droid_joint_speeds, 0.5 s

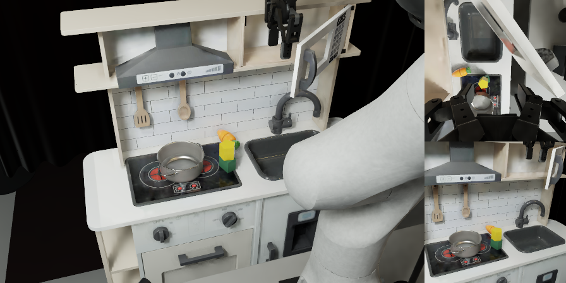R joints 0 -30 -2 -139 -1 109 43, 388 -17 356, 0 1 -100, -100 -1 0, 60. Camera -401 340 738, 78 -20 -60, -26 -97 -1

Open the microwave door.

[-0.05, -0.09, -0.08, -0.07, -0.05, -0.02, -0.11, 0.29]
